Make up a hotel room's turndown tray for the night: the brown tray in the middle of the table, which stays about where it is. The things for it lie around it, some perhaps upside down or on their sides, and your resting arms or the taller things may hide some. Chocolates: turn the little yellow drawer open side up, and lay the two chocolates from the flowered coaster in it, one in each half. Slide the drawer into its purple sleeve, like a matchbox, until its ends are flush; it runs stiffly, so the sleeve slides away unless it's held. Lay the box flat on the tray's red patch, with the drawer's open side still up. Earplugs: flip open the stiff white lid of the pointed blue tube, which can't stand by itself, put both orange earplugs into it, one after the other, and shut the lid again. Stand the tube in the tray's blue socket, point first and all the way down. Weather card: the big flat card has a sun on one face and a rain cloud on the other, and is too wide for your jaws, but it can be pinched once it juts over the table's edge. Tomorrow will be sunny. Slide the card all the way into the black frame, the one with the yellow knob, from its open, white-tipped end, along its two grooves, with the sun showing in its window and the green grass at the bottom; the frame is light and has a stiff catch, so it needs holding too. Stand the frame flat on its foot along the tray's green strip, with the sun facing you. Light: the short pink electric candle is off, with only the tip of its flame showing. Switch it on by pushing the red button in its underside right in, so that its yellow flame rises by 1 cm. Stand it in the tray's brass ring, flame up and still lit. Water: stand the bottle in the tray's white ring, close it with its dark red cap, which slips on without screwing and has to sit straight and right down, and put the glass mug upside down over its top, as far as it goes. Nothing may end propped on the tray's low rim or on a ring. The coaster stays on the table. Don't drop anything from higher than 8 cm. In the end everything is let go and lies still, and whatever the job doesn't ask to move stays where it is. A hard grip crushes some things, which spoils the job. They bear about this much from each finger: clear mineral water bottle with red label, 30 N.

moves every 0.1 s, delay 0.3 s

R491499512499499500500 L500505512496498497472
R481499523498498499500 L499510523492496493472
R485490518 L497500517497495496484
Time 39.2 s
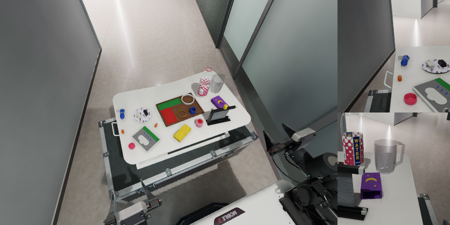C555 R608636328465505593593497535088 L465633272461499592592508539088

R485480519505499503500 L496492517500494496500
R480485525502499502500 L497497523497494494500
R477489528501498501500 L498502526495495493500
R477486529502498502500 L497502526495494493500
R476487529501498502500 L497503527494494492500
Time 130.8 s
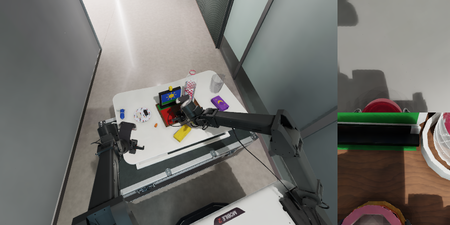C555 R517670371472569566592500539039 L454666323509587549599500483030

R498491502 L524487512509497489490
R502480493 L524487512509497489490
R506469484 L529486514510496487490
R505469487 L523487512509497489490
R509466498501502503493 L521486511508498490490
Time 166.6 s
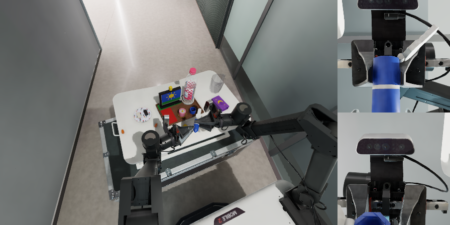C555 R526637333401498489498600500022 L524638327590500544501400499033

L481517505509499518500
L482517506510499519500
L481517506510498520500
L480516506510498520500
L479516506510498520500
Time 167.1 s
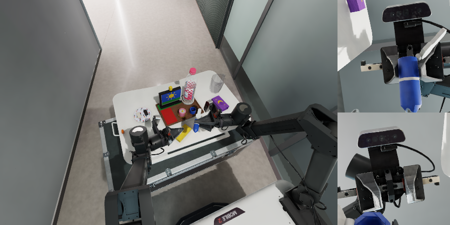C555 R526637333401498489498600500022 L513642328587514547522403489033

L480515506510498519500
L481516506509498519500
L480516507509498519500
L480517507509498519500
L479517507509497519500
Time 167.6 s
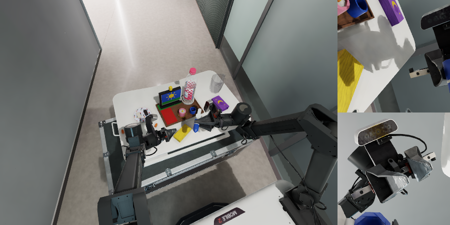C555 R526637333401498489498600500022 L504648331578532554551418475033

L480517507509497519500
L479517507509498519500
L479516508510498519500
L479516508510498519500
L480516508510498519500
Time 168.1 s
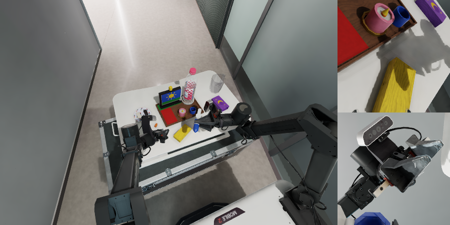C555 R526637333401498489498600500022 L495655335563545564575443466033

L480515507509498519500
L486510505506498512500
L488509504505498510500
L488509504505499510500
L488510504505499510500
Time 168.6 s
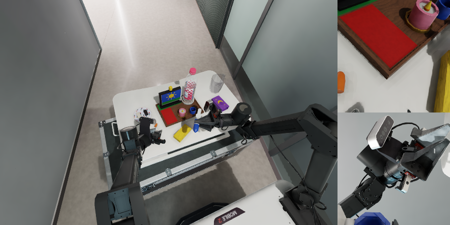C555 R526637333401498489498600500022 L486661339546551573589473463033

L491507503504499508500
L493506502503499506500
L493506502503499505500
L493507501502499506500
L493507501502499506500
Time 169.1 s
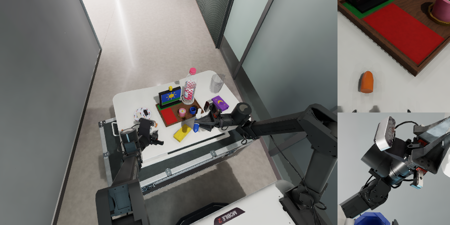C555 R526637333401498489498600500022 L481664341537551578592489463033

L493506502503499506500
L495506501502500504500
L497504500
L499502499
L499502499
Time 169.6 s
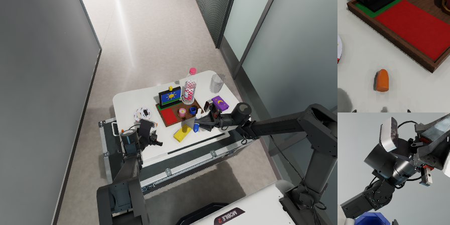C555 R526637333401498489498600500022 L478666342531550581593500464033

L499502499
L500502499
hold
hold
hold
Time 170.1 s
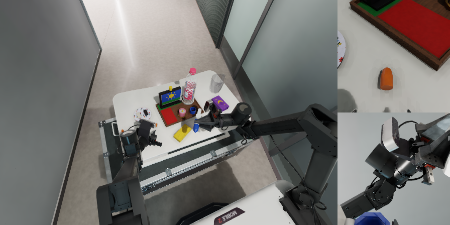C555 R526637333401498489498600500022 L477667342531550581593502464033

hold
L505505508
L508509514
L507507513
L505503513
L502502513
L501503511
L502502509
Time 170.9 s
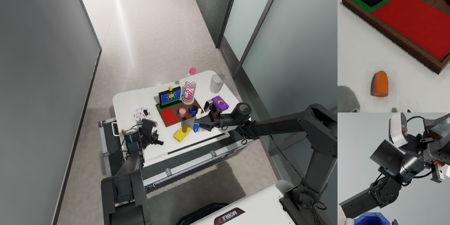C555 R526637333401498489498600500022 L480671345532551580593501463033

L501501508
L501500509
L501501508
L501501508
L500500506
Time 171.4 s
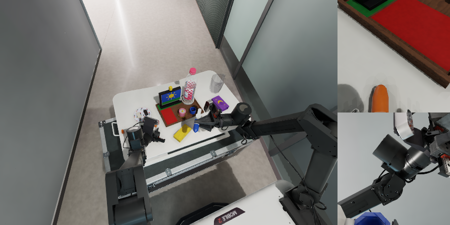C555 R526637333401498489498600500022 L481673349532551580593501463033

L499499504
L499498503
L499498502
L499498502
L499498502
